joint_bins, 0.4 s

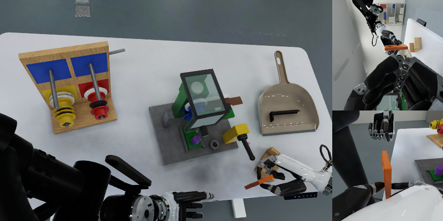R joints -16 -43 67 96 -98 15 21, 213 -180 130, -20 91 -35, 98 19 -9, 9, tips -33 104 192, -38 142 212, -44 110 161, -64 116 153, -85 122 146. L joints -73 21 34 -115 -59 10 -18, 184 -28 171, 34 -94 0, 0 0 -100, 0, tips 41 119 192, 43 156 203, 46 120 151, 68 124 144, 89 128 137. Camera 146 195 762, 39 -19 -90, -7 -98 18

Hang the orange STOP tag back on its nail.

122 144 119 156 117 119 96 0 128 128 128 128 128 128 128 128 128 128 128 128 128 128 128 128 128 128 128 128 128 128 0 128 128 128 128 128 128 128 128 128 128 128 128 128 128 128
